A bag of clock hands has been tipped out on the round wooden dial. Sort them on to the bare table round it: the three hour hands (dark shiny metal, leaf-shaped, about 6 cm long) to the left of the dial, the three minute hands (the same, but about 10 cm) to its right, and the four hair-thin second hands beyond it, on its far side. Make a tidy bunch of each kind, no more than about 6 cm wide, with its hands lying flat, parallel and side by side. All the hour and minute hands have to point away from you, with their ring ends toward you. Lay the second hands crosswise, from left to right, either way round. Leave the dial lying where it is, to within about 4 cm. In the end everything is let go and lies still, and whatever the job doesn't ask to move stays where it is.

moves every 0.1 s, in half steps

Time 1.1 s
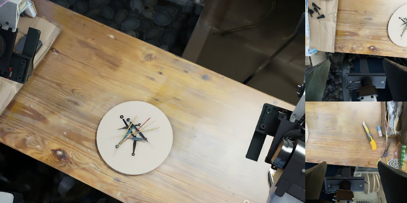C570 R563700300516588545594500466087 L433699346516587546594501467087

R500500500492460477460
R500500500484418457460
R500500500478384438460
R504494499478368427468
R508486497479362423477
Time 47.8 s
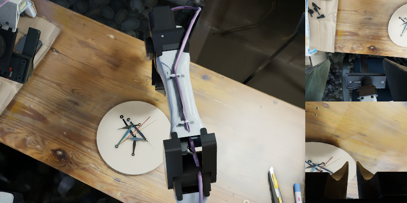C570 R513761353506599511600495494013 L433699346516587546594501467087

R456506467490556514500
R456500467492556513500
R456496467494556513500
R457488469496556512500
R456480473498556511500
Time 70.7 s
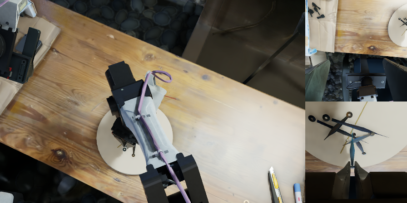C570 R490768321499600501588501452006 L433699346516587546594501467087

R580490463500490500500
R578494461500488500500
R577500460500488500500
R578500457498488501500
R576500458498488501500
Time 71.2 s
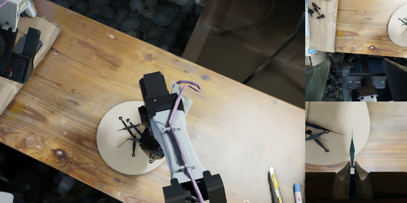C570 R506766313500600500590500456006 L433699346516587546594501467087

R577502460498486501500
R576504458498486501500
R574504458498486501500
R571508460498486501500
R564512464500486500500
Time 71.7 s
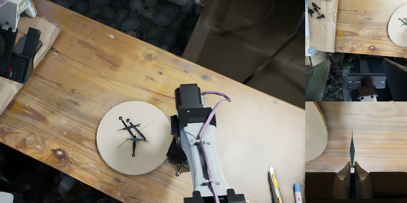C570 R521767305500600498592499460006 L433699346516587546594501467087

R554514468498486501500
R535524479498488501500
R517532489500490500500
R505534492500494500500
R504532488
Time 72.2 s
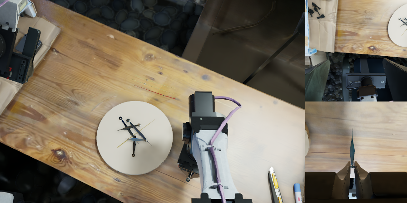C570 R526770303500600499594500465006 L433699346516587546594501467087

R502532489
R503532490
R502530489
R503534486494500500500
R503536486494500500500
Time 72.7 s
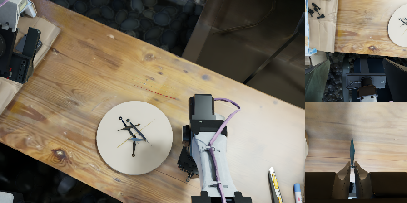C570 R526773304500600501594500465006 L433699346516587546594501467087

R503534486492500501500
R503528486492500501500
R503522486494500500500
R502520489
R502518489
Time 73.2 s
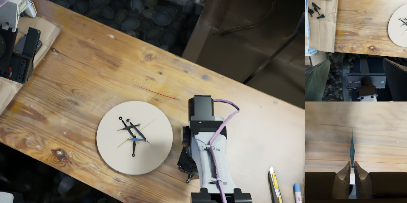C570 R526774303500600500594500466006 L433699346516587546594501467087

R502518489
R502514489
R502510493
R502504499
hold
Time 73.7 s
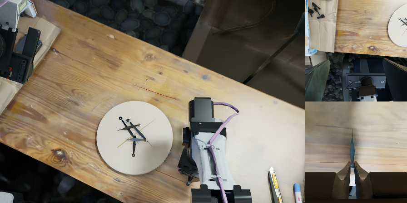C570 R527776302500600498594499466006 L433699346516587546594501467087

hold
hold
hold
R500500500500500500514
R500500500500500500511
R500500500500500500506
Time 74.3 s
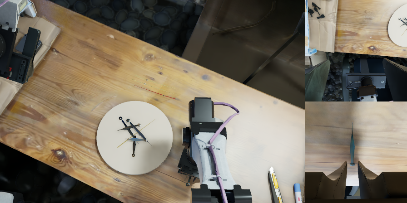C570 R527776302500600498594499466018 L433699346516587546594501467087

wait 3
R501482508508500499500
R502464516517500500500
R501442515521500499500
R499424509523500500500
R481434513515516501500
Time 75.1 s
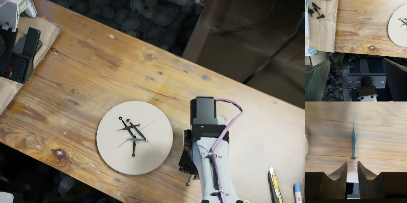C570 R527770303500600506594502465017 L433699346516587546594501467087

R465450521508532504500
R452464537504546505500
R441466549506554504500
R435474551501558504500
R436478546499560504500
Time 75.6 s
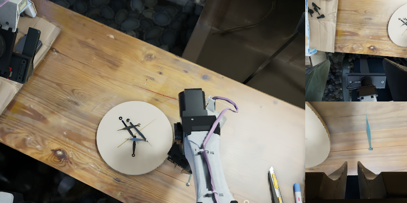C570 R519766307500600504582503442017 L433699346516587546594501467087

R437478548501562504500
R436478546501562504500
R437480548501562502500
R437482548501562502500
R436484546501562502500
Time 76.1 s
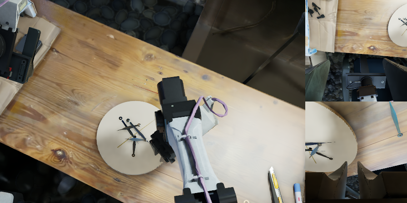C570 R508765314499600501557501418017 L433699346516587546594501467087

R436484546503562501500
R436484546503562501500
R436486546501564502500
R436488546500564500500
R437490544500562500500
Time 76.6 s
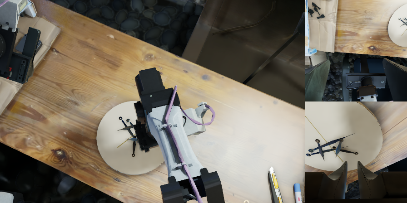C570 R497765321500600498525499403017 L433699346516587546594501467087

R453488534502546499500
R460492529503546501500
R461496529500546500500
R466496523500538500500
R474504516501526502500
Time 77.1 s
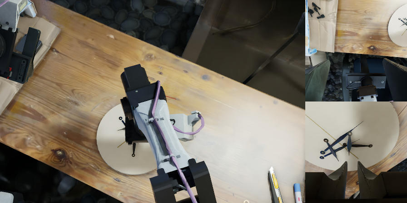C570 R491767325500600497500497400017 L433699346516587546594501467087

R483504511503516501500
R486508507503508501500
R486512503
R489516498
R489520493
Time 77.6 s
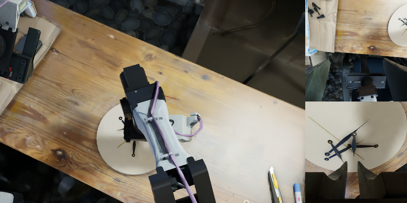C570 R490768327499600499495499400017 L433699346516587546594501467087

R488522491
R490518491
R490512491
R488506491
R489504493
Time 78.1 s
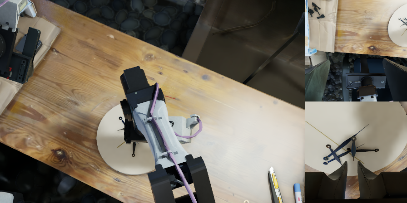C570 R490770327500600498495498400017 L433699346516587546594501467087

R489504493
R491504493
R494502496
hold
hold
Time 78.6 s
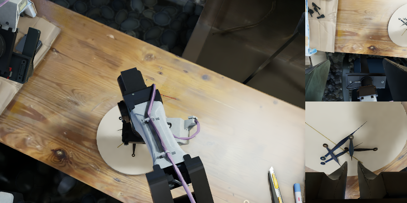C570 R489771326500600497494497400017 L433699346516587546594501467087

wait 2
R508502504
R515504505
R515504505
R510508503
R507510502
R502514499
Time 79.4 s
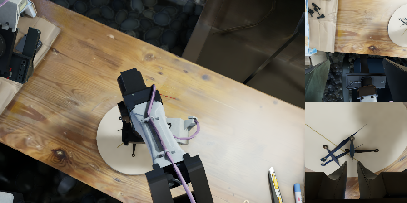C570 R489772327500600498494498400017 L433699346516587546594501467087

R499514496500496500500
R499510496
R501510497
R502512499
R502512499
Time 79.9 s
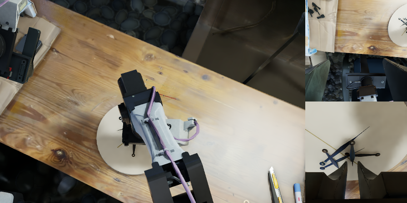C570 R489774327500600498494498400017 L433699346516587546594501467087

R503508497
R501502497
hold
hold
hold
R502500499500496500489
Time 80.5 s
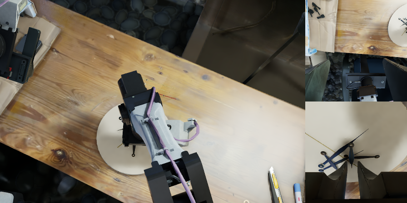C570 R489775326500600498495498400014 L433699346516587546594501467087

R502500499500498500489
hold
hold
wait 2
R499486504505500502500
R499472509508500504500
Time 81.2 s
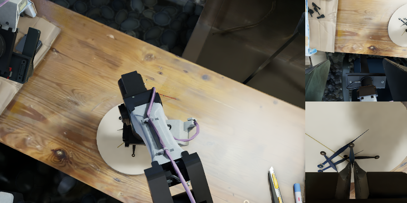C570 R489775326500600498496498400004 L433699346516587546594501467087

R499458509510500505500
R499446509512500504500
R498438507514484503500
R498436507514470503500
R499450504510474503500
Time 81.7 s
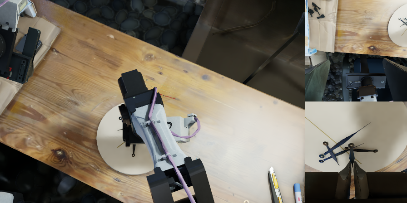C570 R489771326499600501504501400004 L433699346516587546594501467087

R499458509510482503500
R497458516510492505500
R495460517510496505500
R493458517510498505500
R493458517510500505500
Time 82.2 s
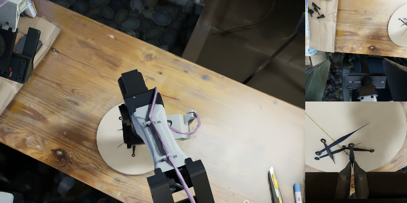C570 R489770325498600501510501401004 L433699346516587546594501467087

R494464519512500504500
R497476514507500502500
R500492506
hold
R501504497
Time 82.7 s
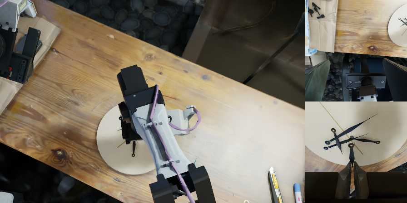C570 R488765327497600505510505401004 L433699346516587546594501467087

R501504497
R501504497
R502504499
R502504499
R502504499
R500504500
R500504500
R502504499
R500504500501454496500
R500504500502408493500
R501506502503368490500
R504514494502348489500
R505514492502340487500
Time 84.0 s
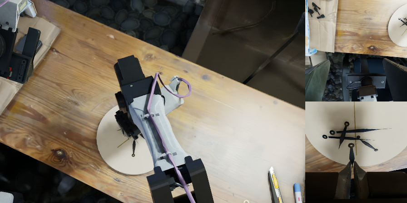C570 R488764328497600506564506424004 L433699346516587546594501467087

R507512491502336487500
R504512492503332486500
R502512493503330486500
R504512494503330486500
R508512497503332484500
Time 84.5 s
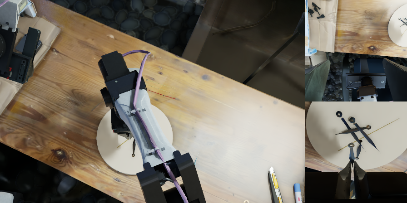C570 R488764327497600506599502514004 L433699346516587546594501467087

R509512501503332484500
R508512504503332484500
R506512504503332484500
R506512500502332482500
R507512495502332482500
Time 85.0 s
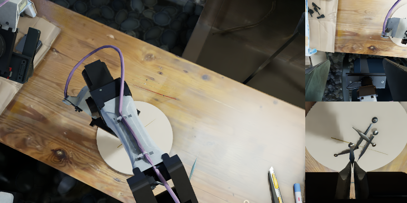C570 R489766327499600505539496592004 L433699346516587546594501467087

R506502498503332486500
R478490510505362492500
R454488519506392494500
R433492522504416494500
R425494527504430494500
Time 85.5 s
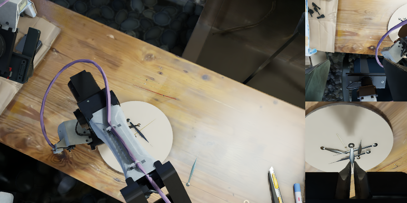C570 R483764330498600507466493594004 L433699346516587546594501467087

R427506526501438491500
R432518522498442488500
R432518522498442490500
R430514523499442492500
R429514521499442492500
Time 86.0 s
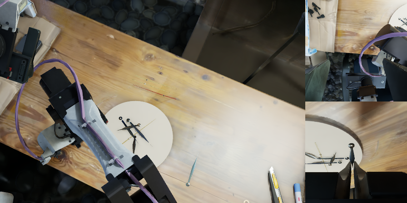C570 R468764335499600507434494575004 L433699346516587546594501467087

R427516522501442491500
R426520520498444490500
R428522519498444490500
R435526519498444490500
R442530517498442490500
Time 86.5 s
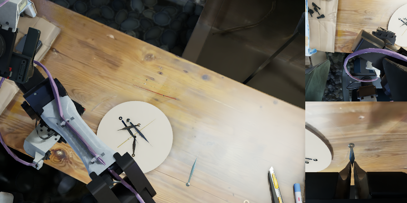C570 R454765340501600507413497549004 L433699346516587546594501467087

R463528509499458492500
R480538503498474494500
R493544498498486494500
R496548495498492494500
R501554491495494493500
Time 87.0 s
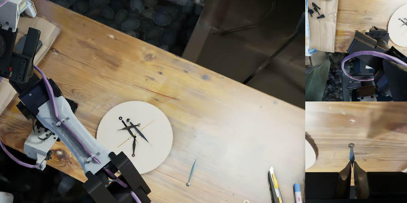C570 R451767342500600509407497537004 L433699346516587546594501467087

R505556485493496492500
R503552486494496494500
R505550485493498492500
R505550485493498492500
R503550486494498494500
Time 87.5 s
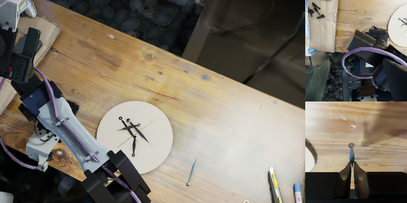C570 R450770342500600509407497536004 L433699346516587546594501467087

R505552485494498494500
R507548483493498492500
R505540485494498494500
R503536486495498493500
R505536485495498493500
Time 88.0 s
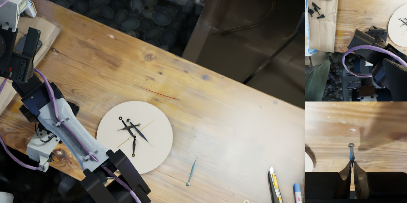C570 R451772342501600509407497536004 L433699346516587546594501467087

R505536485494498494500
R505532485494498494500
R502526489496498495500
R501520491
R501514496
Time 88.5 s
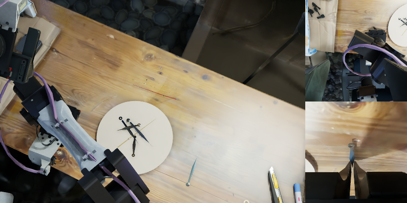C570 R451776341503600506407501535004 L433699346516587546594501467087

R502506499
hold
hold
hold
hold
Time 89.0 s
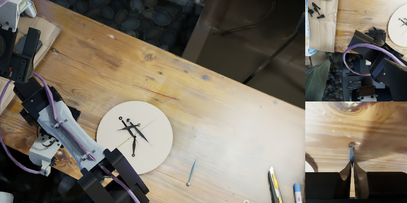C570 R451777340504600506406501535004 L433699346516587546594501467087

R500498500500500500513
R500498500500500500513
R500498500500500500508
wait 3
R497474503503500503500
R494450506506500506500
R494424506510500509500
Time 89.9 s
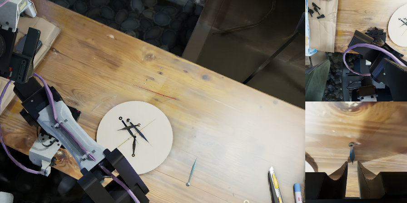C570 R451777340504600506406502535016 L433699346516587546594501467087

R496398506513500512500
R521392499516510514500
R547398489517518511500
R570418481516526509500
R557442488513524506500
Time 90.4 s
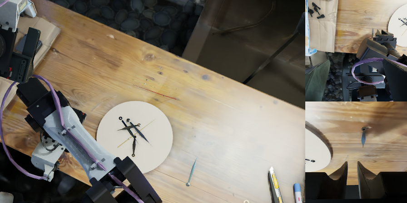C570 R457766336501599511408497539016 L433699346516587546594501467087

R568448488510528505500
R574448488512532504500
R585440482513536506500
R564440494513530508500
R563440492515530507500
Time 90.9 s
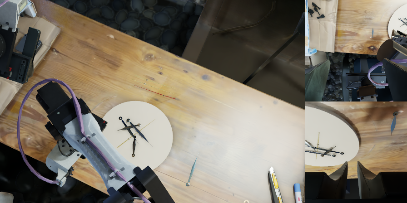C570 R470761332504599514415496552016 L433699346516587546594501467087

R568444488515530507500
R580446480513532506500
R565446492513528508500
R556450495513526508500
R547456494513524506500
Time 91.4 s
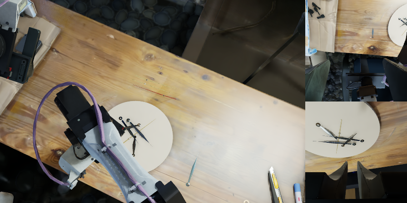C570 R482756328505598518423493563016 L433699346516587546594501467087

R546460492511522507500
R540460494511520507500
R535462498511518507500
R529464498511516507500
R527468499509514507500
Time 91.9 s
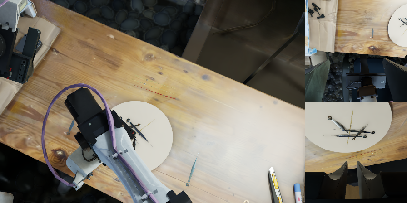C570 R488754326506598519428491569016 L433699346516587546594501467087

R525468499508514505500
R525468499508514505500
R525468498508514505500
R523470498508512505500
R517472500510556516500
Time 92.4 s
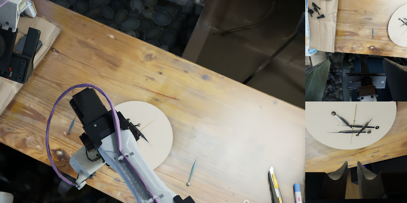C570 R490752325506598520432489573016 L433699346516587546594501467087

R513476502511600526500
R510476505515636535500
R505478509516654539500
R506484504513662542500
R505486502513666542500
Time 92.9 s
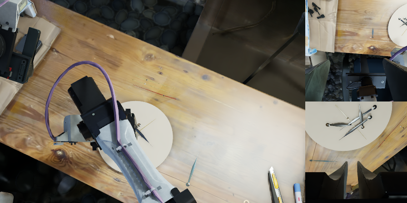C570 R492751325506597521505478597016 L433699346516587546594501467087

R501486504514668544500
R498486505514670544500
R495486504510624535500
R491486505508578523500
R489486506505540515500
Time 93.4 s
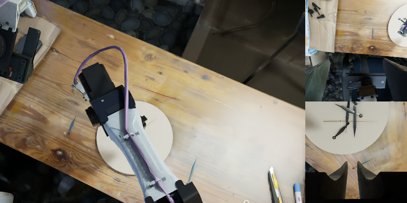C570 R493751324508597521574480565016 L433699346516587546594501467087

R490486508506522511500
R493484509505514509500
R493484511505510507500
R495486510505506507500
R498490507
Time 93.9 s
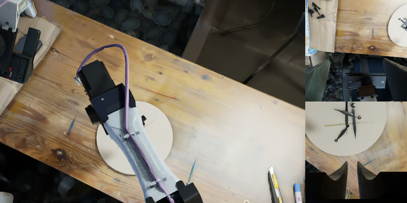C570 R492749325507597523579481558016 L433699346516587546594501467087

hold
hold
R498496501
hold
R524486491503508501500 L515508495499508504460
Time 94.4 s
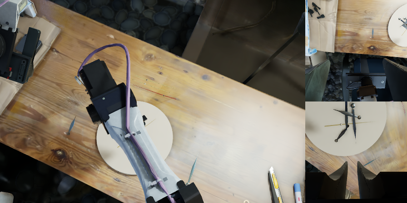C570 R492749325506597522579482558016 L433699346516587546594501467079

R551472482505516502500 L529518492498518511460
R573462472508524504500 L538528488497524516460
R559466470507520502500 L526522491498518513472
R558470466507520502500 L522520490499518515480
R563476462504520501500 L526520489502522516494
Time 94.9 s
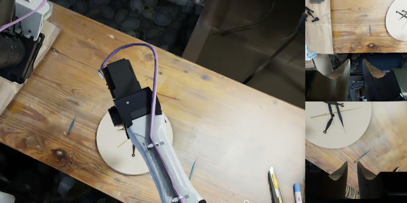C570 R503743323506596527587482546016 L440703344516590541589505454020

R578472457504526501500 L533526486500526519500
R558476466504520501500 L521518488502520516500
R555474465505520502500 L519518489502520516500
R560474461503520503500 L524520491502522516500
R574470457503524503500 L534526488500526519500
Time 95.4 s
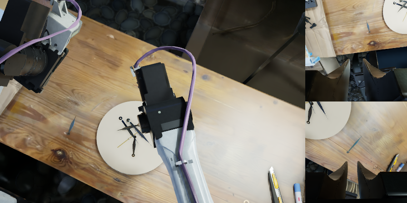C570 R517735318509595530594482530016 L448707341515591538579512440020

R554476466505518502500 L523520492501520515500
R549476465505518502500 L523524492499520515500
R554478461501520504500 L525530493498522518500
R568470459504524505500 L535534492496528518500
R548478468503516503500 L525530498497522516500
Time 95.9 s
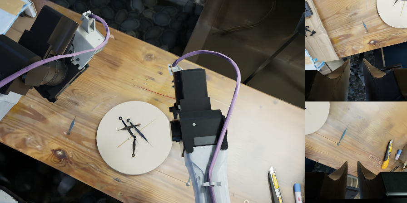C570 R529728313512593534598483514016 L455711338514593535568517429020

R544472469506516504500 L526532497497522516500
R548468468506518506500 L531534493498526518500
R559458468509522507500 L537540491496530518500
R560444472513524508500 L539542490494532519500
R558438477515522507500 L538542493497532520500
